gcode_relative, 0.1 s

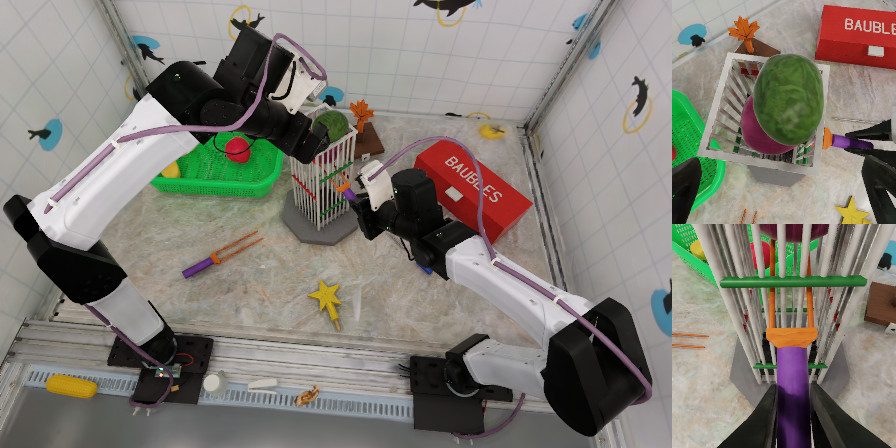R 295 -69 184, 61 60 -51, 70 -71 0, 18. L 326 35 344, 57 -41 -72, -60 -80 -2, 93. Camera -156 -47 829, 52 2 -85, 8 -100 2

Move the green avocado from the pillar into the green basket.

T1 G91 G1 X0.0 Y0.0 Z0.0 A0.0 B0.0 C0.0 S0.0
T2 G91 G1 X4.9 Y-7.3 Z-2.0 A-2.3 B-3.2 C1.8 S85.1
